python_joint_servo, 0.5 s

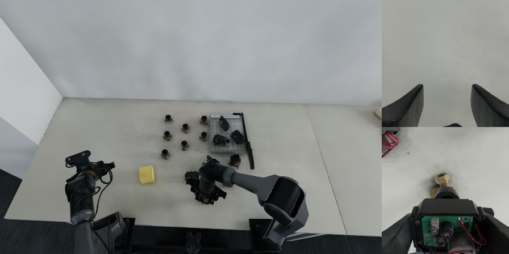R joints 55 99 -55 11 53 67, 141 -48 44, -13 5 -99, -34 -94 0, 64. L joints 25 44 -29 -2 40 1, 198 386 171, 58 28 -77, 44 -90 0, 45. Camera -94 -2 937, 54 2 -84, 4 -100 0
right.servo_j([0.955, 1.721, -0.960, 0.189, 0.924, 1.173])
right.gripper.move(0.064)
left.servo_j([0.439, 0.768, -0.510, -0.030, 0.691, 0.019])
left.gripper.move(0.045)

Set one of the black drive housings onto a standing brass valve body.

right.servo_j([0.956, 1.722, -0.942, 0.193, 0.901, 1.167])
right.gripper.move(0.050)
